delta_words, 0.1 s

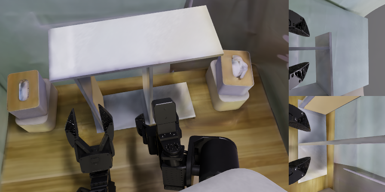R 29 694 267, -12 67 73, 99 -1 17, 61. L -144 572 233, -13 -65 75, 98 0 18, 60. Camera 886, 0 91 42, 100 0 0

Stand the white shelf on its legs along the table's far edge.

R left 3 down 8 away 10 tipaway 0 close 1 L left 3 up 4 away 10 tipnear 1 tipright 1 close 1
